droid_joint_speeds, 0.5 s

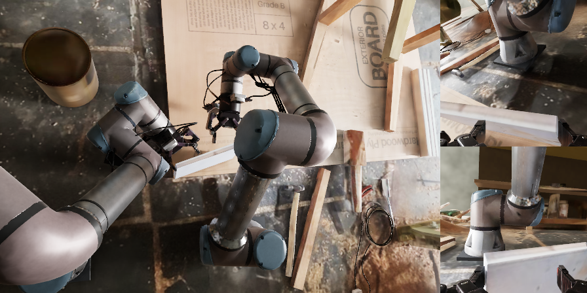R joints 83 -48 89 -47 -91 -3, 339 -218 127, -99 10 -11, 10 99 5, 88. L joints 47 -73 126 -145 -143 -73, 286 -76 137, -53 -60 -61, -57 78 -27, 88. Camera 189 101 1136, 14 -28 -95, -4 -96 28

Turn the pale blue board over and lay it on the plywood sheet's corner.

[0.01, 0.03, 0.00, 0.02, -0.01, 0.03, 0.00, 0.01, 0.03, 0.02, -0.05, -0.05, -0.02, 0.00]
